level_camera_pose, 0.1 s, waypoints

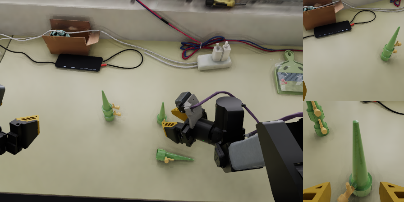R 52 648 353, -77 36 52, 58 8 81, 42. L -288 485 282, 37 47 80, 91 -1 -42, 93. Camera 699, 0 84 54, 100 0 0
R513662338423536552558508581042 L428621320537547580591499458093

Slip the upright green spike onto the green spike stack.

R514653337438532571576504565043 L428621321537547580591499458093
